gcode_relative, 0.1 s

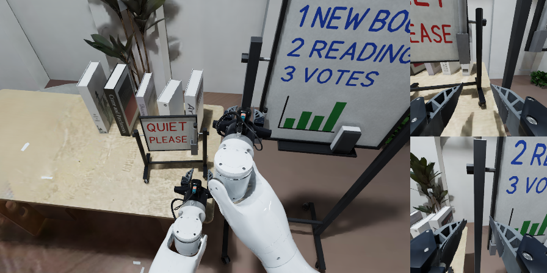R 609 1 366, 98 -9 -17, -9 -100 0, 44. L 552 123 93, 98 2 -21, 2 -100 0, 51. Camera 79 38 852, 64 9 -76, 14 -99 0

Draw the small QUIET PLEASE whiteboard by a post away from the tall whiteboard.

T1 G91 G1 X-0.2 Y0.3 Z0.2 A0.0 B0.0 C0.0 S44.4
T2 G91 G1 X3.4 Y-0.4 Z0.1 A0.0 B0.0 C0.0 S50.5
